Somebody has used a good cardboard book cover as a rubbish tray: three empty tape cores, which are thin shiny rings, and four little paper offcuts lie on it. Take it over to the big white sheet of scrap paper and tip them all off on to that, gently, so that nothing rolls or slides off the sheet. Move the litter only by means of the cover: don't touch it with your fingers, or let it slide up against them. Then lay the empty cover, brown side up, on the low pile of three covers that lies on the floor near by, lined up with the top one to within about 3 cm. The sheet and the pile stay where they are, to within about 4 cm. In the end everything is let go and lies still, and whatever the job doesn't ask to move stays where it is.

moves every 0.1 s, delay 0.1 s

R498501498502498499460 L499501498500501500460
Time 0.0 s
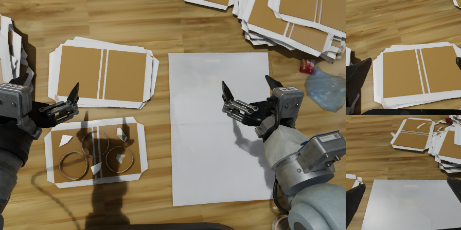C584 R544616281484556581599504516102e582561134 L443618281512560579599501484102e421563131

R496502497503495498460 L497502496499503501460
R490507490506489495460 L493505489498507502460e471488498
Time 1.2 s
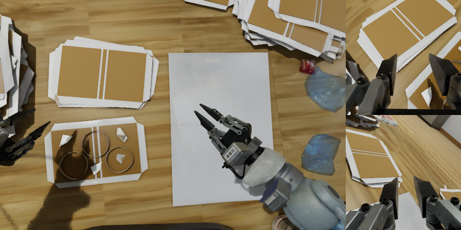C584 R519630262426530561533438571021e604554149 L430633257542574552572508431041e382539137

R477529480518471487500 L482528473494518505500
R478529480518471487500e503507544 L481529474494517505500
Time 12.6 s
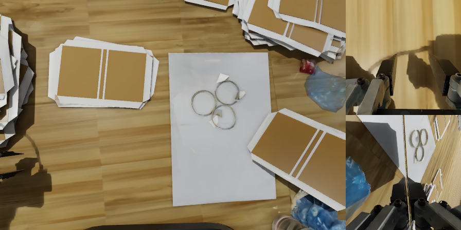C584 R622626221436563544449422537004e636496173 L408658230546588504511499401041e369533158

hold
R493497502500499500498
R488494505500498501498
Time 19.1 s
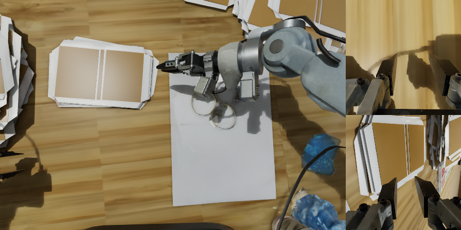C584 R499643291418557504443418503024e595541228 L408658230546588505511499401041e369533158

hold
hold
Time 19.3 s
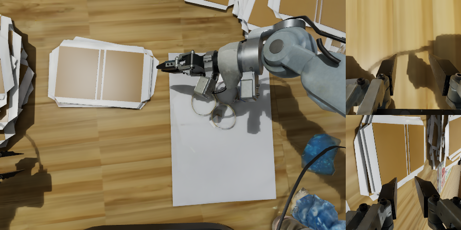C584 R499643291418557504443418503024e595541228 L408658230546588505511499401041e369533158

hold
hold
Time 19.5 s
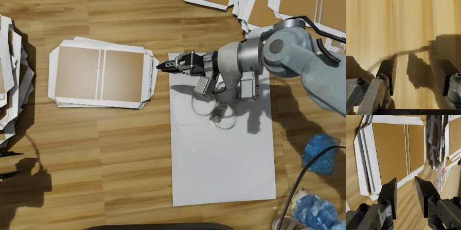C584 R499643291418557504443418503024e595541228 L408658230546588505511499401041e369533158

done
